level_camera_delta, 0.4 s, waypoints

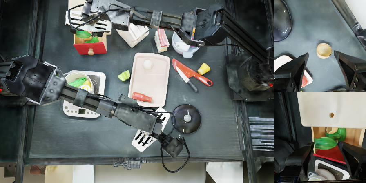R -209 699 389, -42 89 17, 91 42 4, 55. L 40 756 28, 8 99 -6, -63 0 -78, 61. Camera 806, -1 97 22, 100 1 0

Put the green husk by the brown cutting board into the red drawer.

R499523496499499498495 L497528498501500502501
